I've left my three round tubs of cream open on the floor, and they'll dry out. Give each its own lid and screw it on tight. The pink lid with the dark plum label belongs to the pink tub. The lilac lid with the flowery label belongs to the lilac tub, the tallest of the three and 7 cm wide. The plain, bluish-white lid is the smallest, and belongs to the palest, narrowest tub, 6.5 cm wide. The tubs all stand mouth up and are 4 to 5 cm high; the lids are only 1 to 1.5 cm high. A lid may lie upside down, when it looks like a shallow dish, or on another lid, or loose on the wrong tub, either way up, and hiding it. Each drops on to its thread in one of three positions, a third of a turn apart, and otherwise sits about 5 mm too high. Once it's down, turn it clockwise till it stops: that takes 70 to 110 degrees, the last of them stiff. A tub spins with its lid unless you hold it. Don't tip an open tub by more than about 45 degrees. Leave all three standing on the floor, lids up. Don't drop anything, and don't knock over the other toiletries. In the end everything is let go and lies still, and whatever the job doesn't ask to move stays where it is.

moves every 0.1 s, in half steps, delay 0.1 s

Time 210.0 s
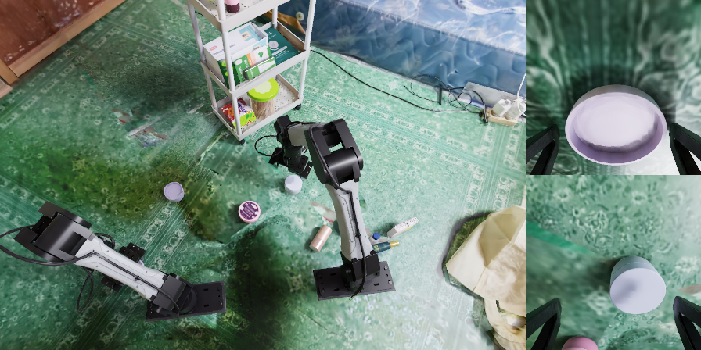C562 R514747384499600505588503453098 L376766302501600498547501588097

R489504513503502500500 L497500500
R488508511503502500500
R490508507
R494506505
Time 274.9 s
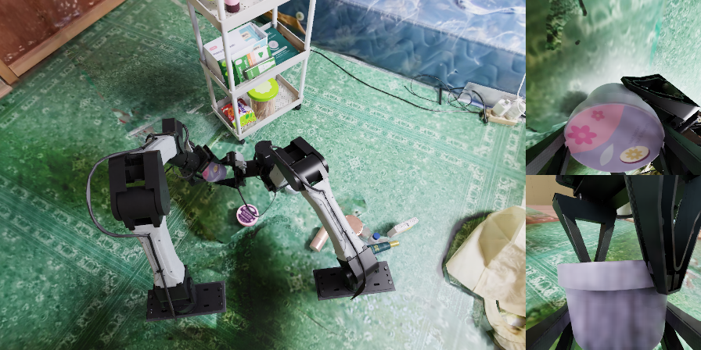C562 R449727373401509493492486599066 L448720372547587517567453557076

R502498486490490500490
R503496488493490500490
R502496489493490500490 L500498503504504502490
R502494489493490500490 L500498503504504502490
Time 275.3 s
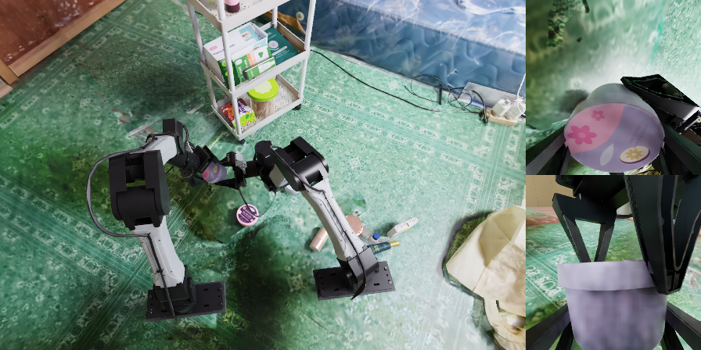C562 R449727372401509492491488599066 L448721371547587516566453559076

R502494489494490502533 L500498503504504502490
R503494488494492502533 L500498503506504501490
R509494491496492501526 L500496503504504502490
R511496502 L500496497
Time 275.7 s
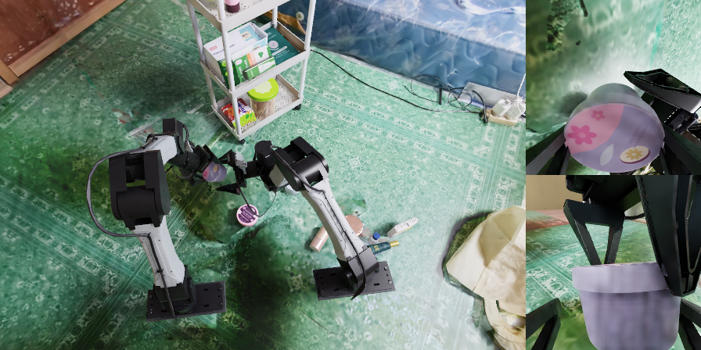C562 R449727371401508488487491599098 L448721372546587518567453557076

R536496509 L499496496
R561494515 L501496494
R585492522 L496494495
R595490525504506499500 L493492493
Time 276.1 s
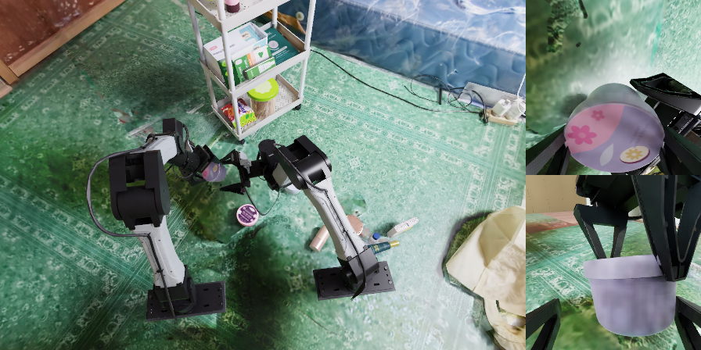C562 R454726371401508486486494599098 L448721372546587518568453556076

R566492516506504501500 L494492495
R548494515507504500500 L477494492
R538498515506506501500 L460494492496496501490
R540496518507508500500 L437510491490490510490
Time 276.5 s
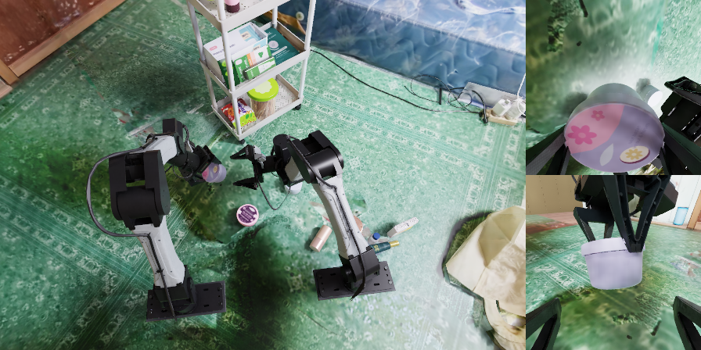C562 R464725374401508489488495599098 L447721372546587517569453555076

R545496524506512498500 L421526493485484516490
R538496522504510499500 L428532493484484519490
R534496520507510500500 L425538485481482521490
R535498517504510499500 L421538483478480524490
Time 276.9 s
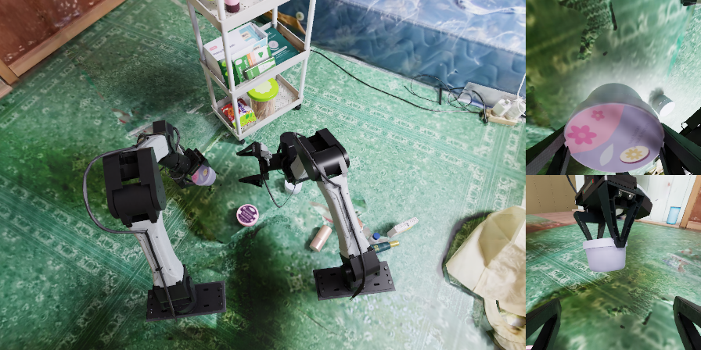C562 R469724377401508492492494600098 L438725371539591513568462562076

R535498517504510499500 L421536483478480524490
R537496520506510498500 L418540478478478524490
R537496520506510498500 L415542475476476525490
R536496519506510498500 L417540471476476525490
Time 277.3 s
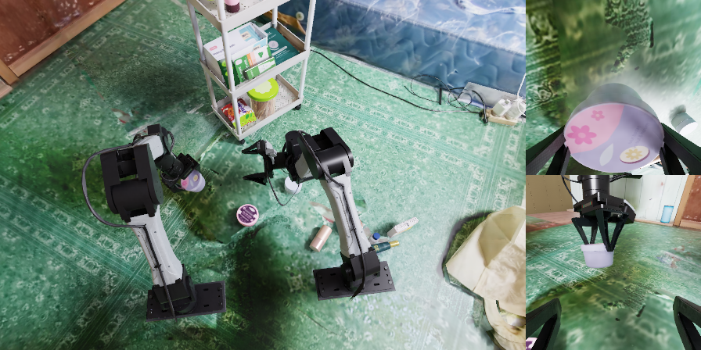C562 R473724380400508496496495600098 L427732369528596506567476570076

R537498517506510498500 L417542467474478526490
R539500516504510499500 L416542462473478527490
R539500516504510499500 L416542462474478526490
R542498517504510499500 L422542475482482526490
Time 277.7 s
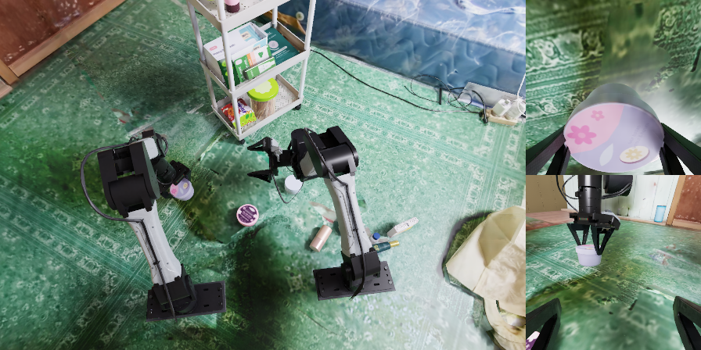C562 R478723382400508500500494600098 L417740365516599497563492577076

R546496519504512499500 L430542489486486525490
R551494520504512499500 L449540515496494522490
R552494521503514498500 L461538535506500518490
R538496515503510498500 L472522526505500514490
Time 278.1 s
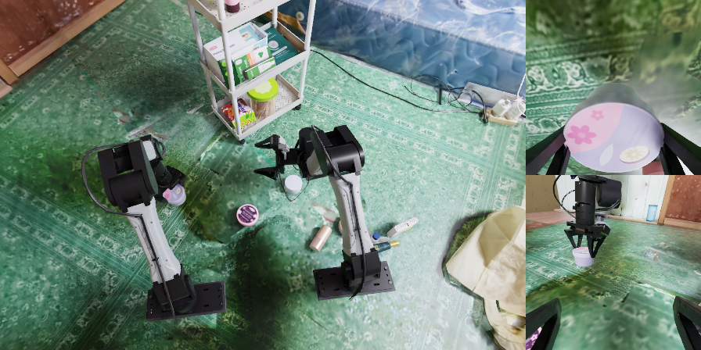C562 R484723385400508505505495600098 L409748365507599493561501579076

R533498511506508498500 L479518522504502509490
R529502509506508498500 L482518523504504509490
R531504509503508498500 L484520529505504511490
R526502508503508498500 L489514513501504509490
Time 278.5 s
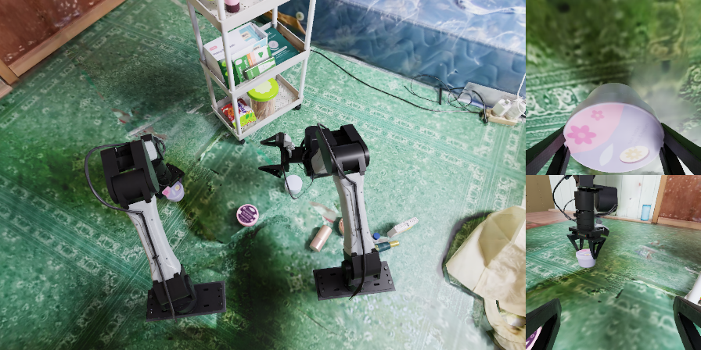C562 R488722387401508508508495600098 L406752371503600498562499578076

R513506511506506498500 L494512505499502506490
R502508513507504500500 L494510502
R499512516507504500500 L491512501
R496518518504504499500 L493512500
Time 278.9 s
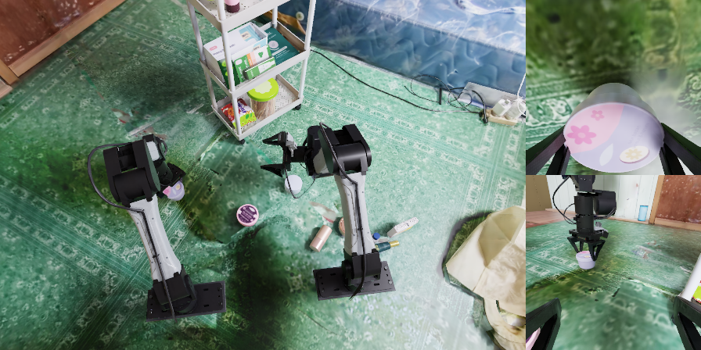C562 R489721388401508510509493599098 L406754372502600499563499577076

R493526515 L493510500
R492534513 L493508500
R489542513 L493508500
R490540510498504497500 L493506500
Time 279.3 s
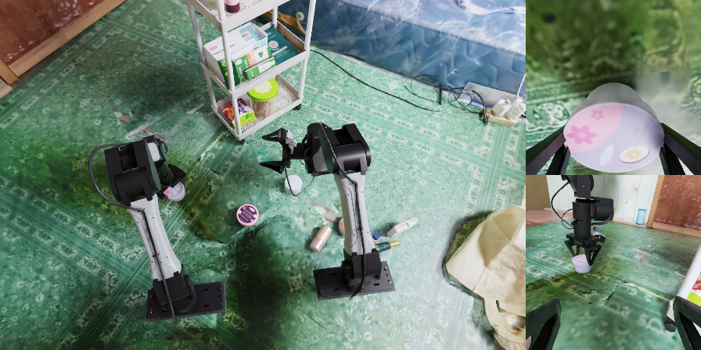C562 R489720390401507510509490599098 L406756372502600499564499577076

R493536507498506497500 L492502499
R497534507499506498500 L493500497
R497534507498506497500 L493498497
R499536506495506496500 L492498499
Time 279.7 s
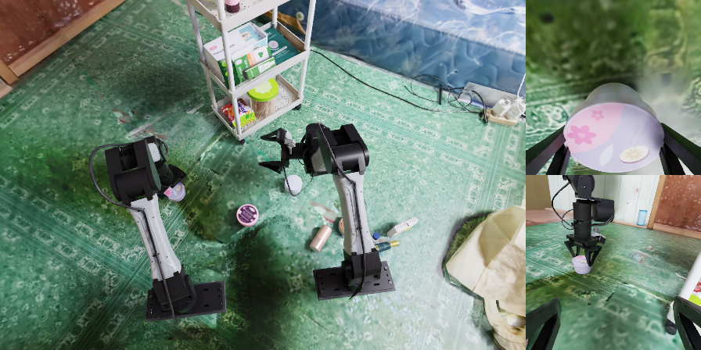C562 R488721391401506509509489599098 L406757373502600499564499577076

R499534506495506496500 L493498497
R497532507496506498500 L493498497
R497532507496506498500 L493498497
R499534506496506498500 L493498497
